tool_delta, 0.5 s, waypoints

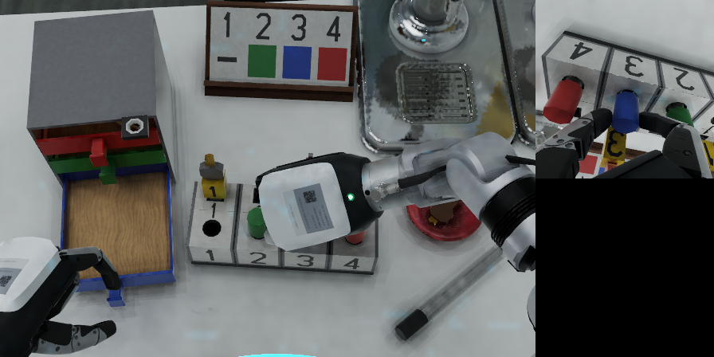R 27 757 353, 0 93 36, -98 7 -18, 25, tips 11 112 168, 7 158 176, -1 112 105, -22 117 102, -41 128 102. L -186 710 239, 69 72 2, 7 -9 99, 33, tips 14 109 163, 20 164 177, 17 111 102, 38 117 97, 57 126 94. Camera 843, -2 88 48, 100 3 0

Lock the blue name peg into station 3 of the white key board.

R500500500501501500512t500500500r500500500l500500500 L500500500500500500506t500500500i500499500l500500500
